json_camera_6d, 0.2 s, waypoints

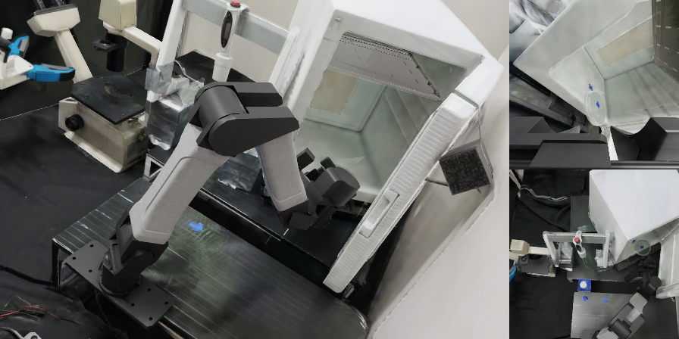R 186 52 992, 23 -36 90, 73 -55 -40, 61. Camera 685, 27 -75 -60
{"arm": {"position": [0.186, 0.052, 0.992], "rotation": [-0.647, -0.750, -0.135, 0.727, -0.555, -0.405], "gripper": 0.061}}

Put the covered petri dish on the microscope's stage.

{"arm": {"position": [0.187, 0.054, 0.995], "rotation": [-0.885, -0.464, -0.016, 0.405, -0.754, -0.517], "gripper": 0.058}}
